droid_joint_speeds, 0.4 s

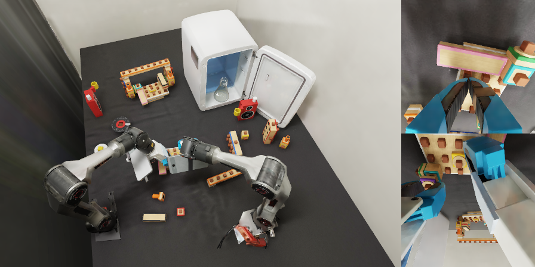R joints 43 97 -75 -28 58 22, 320 -17 93, 49 7 -87, -14 99 0, 29. L joints 36 89 -58 -10 52 -7, 247 62 55, 9 -24 -97, 94 34 1, 0. Camera -191 -45 1030, 51 -3 -86, -3 -100 1

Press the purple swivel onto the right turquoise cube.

[-0.01, 0.04, 0.02, 0.03, -0.01, 0.00, 1.00, 0.01, 0.00, 0.01, -0.01, -0.01, 0.02, 1.00]
